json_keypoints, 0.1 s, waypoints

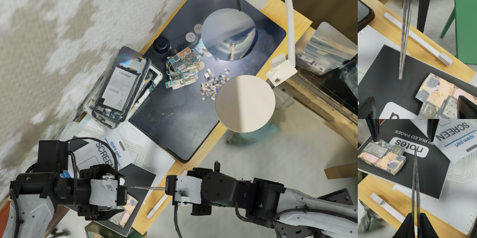R 175 8 89, 30 75 -59, 93 -36 1, 7. L 207 131 82, -25 -64 -73, -95 30 6, 75. Camera 178 -8 960, 17 -6 -98, -31 -95 0
{"right": {"points": [139.7, -82.6, 159.4, 162.4, 12.5, 88.5, 187.9, 2.6, 88.7]}, "left": {"points": [236.7, 207.2, 169.8, 161.8, 145.0, 85.1, 252.3, 116.7, 79.1]}}

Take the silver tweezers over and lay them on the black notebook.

{"right": {"points": [143.5, -76.4, 168.6, 163.8, 20.7, 100.4, 182.9, 14.6, 100.3]}, "left": {"points": [236.9, 184.1, 178.8, 165.7, 119.7, 92.2, 257.2, 90.3, 92.2]}}
